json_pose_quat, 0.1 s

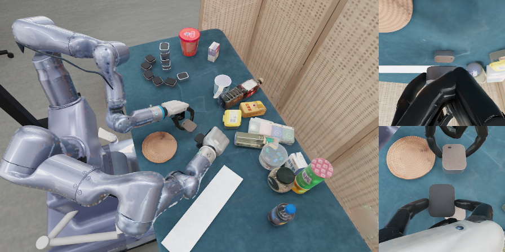R 438 -120 130, -29 52 -80, 87 50 1, 39, tips 9 94 120, -3 127 144, -13 80 91, -31 83 85, -46 81 73. L 405 -16 103, 37 -58 -73, 84 54 0, 46, tips 13 93 120, 31 132 139, 33 73 86, 42 80 64, 57 79 56. Camera 252 -503 907, 17 50 -85, 95 -32 0
{"right": {"position": [0.438, -0.120, 0.130], "rotation": [0.268, -0.475, -0.822, -0.161], "gripper": 0.039, "thumb": [0.009, 0.094, 0.120], "index": [-0.003, 0.127, 0.144], "middle": [-0.013, 0.080, 0.091], "ring": [-0.031, 0.083, 0.085], "little": [-0.046, 0.081, 0.073]}, "left": {"position": [0.405, -0.016, 0.103], "rotation": [0.323, 0.449, 0.815, -0.176], "gripper": 0.046, "thumb": [0.013, 0.093, 0.120], "index": [0.031, 0.132, 0.139], "middle": [0.033, 0.073, 0.086], "ring": [0.042, 0.080, 0.064], "little": [0.057, 0.079, 0.056]}}

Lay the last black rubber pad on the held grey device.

{"right": {"position": [0.442, -0.087, 0.132], "rotation": [0.267, -0.464, -0.831, -0.152], "gripper": 0.023}, "left": {"gripper": 0.026, "thumb": [0.013, 0.092, 0.121], "index": [0.031, 0.131, 0.139]}}
